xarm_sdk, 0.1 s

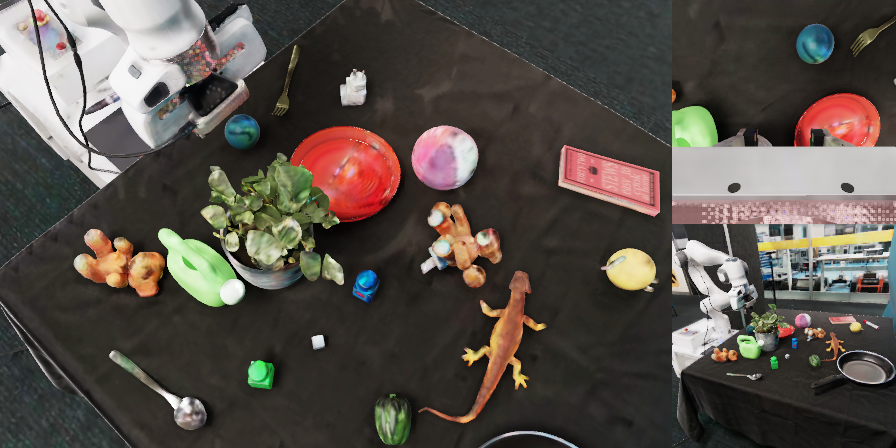R 361 -109 210, 8 11 -99, 3 99 11, 47. Camera 784 -331 758, -30 33 -89, 75 67 0
arm.set_servo_cartesian([360.7, -109.2, 209.8, 173.6, 4.6, 177.8])
arm.set_gripper_position(500)

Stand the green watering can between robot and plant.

arm.set_servo_cartesian([348.0, -191.5, 202.0, 164.8, 16.4, 176.8])
arm.set_gripper_position(489)
